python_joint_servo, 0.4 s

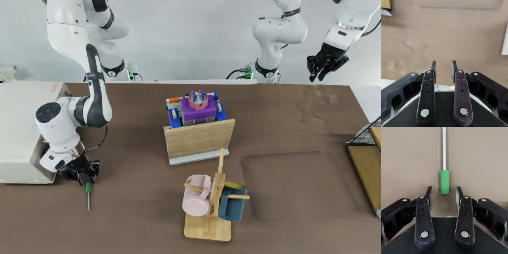R joints 9 24 -10 -112 11 147 -19, 668 -401 24, 19 4 -98, 22 -97 0, 39. L joints -19 -28 11 -124 5 97 -10, 410 430 316, 0 0 -100, 11 -99 0, 28. Camera 1031 -35 884, -58 3 -81, 1 100 2
right.servo_j([0.150, 0.422, -0.169, -1.952, 0.188, 2.566, -0.335])
right.gripper.move(0.039)
left.servo_j([-0.335, -0.494, 0.192, -2.166, 0.086, 1.698, -0.181])
left.gripper.move(0.028)

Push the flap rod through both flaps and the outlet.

right.servo_j([0.139, 0.441, -0.157, -1.942, 0.192, 2.584, -0.350])
right.gripper.move(0.040)
